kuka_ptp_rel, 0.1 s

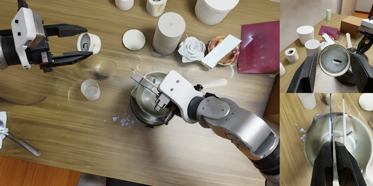R joints -70 -54 43 -16 75 65 10, 292 -20 155, 27 60 -75, 91 -42 -1, 5. L joints -48 79 -15 7 -66 26 -60, 332 148 289, 44 -87 -22, -89 -45 -1, 42. Camera 155 35 705, 24 -1 -97, 19 -98 6

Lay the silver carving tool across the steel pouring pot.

R: PTP_REL {A1 0.09, A2 0.20, A3 0.12, A4 0.03, A5 -0.09, A6 -0.09, A7 -0.14}
R: GRIP(0.0)
L: GRIP(0.0)
